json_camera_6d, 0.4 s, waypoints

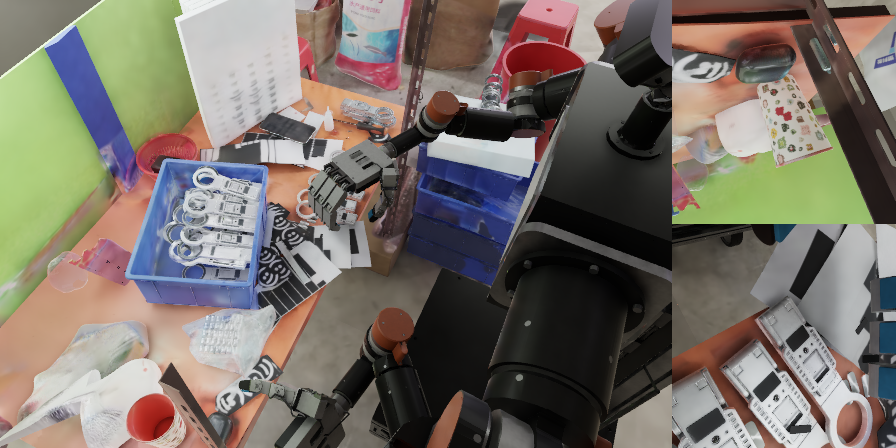R 51 -18 1239, -2 70 71, 100 -3 5, 68, tips -99 -55 142, -118 -139 144, -91 -155 141, -63 -171 138. L -167 338 858, -84 -14 52, -33 90 -29, 144, tips -105 35 147, -157 204 127, -127 222 126, -95 234 127. Camera 1039, 0 -59 -80
{"right": {"position": [0.051, -0.018, 1.239], "rotation": [-0.059, -0.714, 0.697, 0.998, -0.031, 0.052], "gripper": 0.068, "thumb": [-0.099, -0.055, 0.142], "index": [-0.118, -0.139, 0.144], "middle": [-0.091, -0.155, 0.141], "ring": [-0.063, -0.171, 0.138]}, "left": {"position": [-0.167, 0.338, 0.858], "rotation": [0.425, 0.415, 0.804, -0.327, 0.899, -0.292], "gripper": 0.144, "thumb": [-0.105, 0.035, 0.147], "index": [-0.157, 0.204, 0.127], "middle": [-0.127, 0.222, 0.126], "ring": [-0.095, 0.234, 0.127]}}

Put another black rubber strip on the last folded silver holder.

{"right": {"position": [0.051, -0.023, 1.244], "rotation": [-0.030, -0.710, 0.704, 0.999, -0.008, 0.035], "gripper": 0.069, "thumb": [-0.100, -0.055, 0.142], "index": [-0.118, -0.138, 0.144], "middle": [-0.091, -0.156, 0.141], "ring": [-0.064, -0.171, 0.138]}, "left": {"position": [-0.167, 0.338, 0.858], "rotation": [0.425, 0.415, 0.804, -0.327, 0.899, -0.292], "gripper": 0.144, "thumb": [-0.105, 0.035, 0.147], "index": [-0.157, 0.205, 0.127], "middle": [-0.127, 0.222, 0.126], "ring": [-0.095, 0.234, 0.127]}}
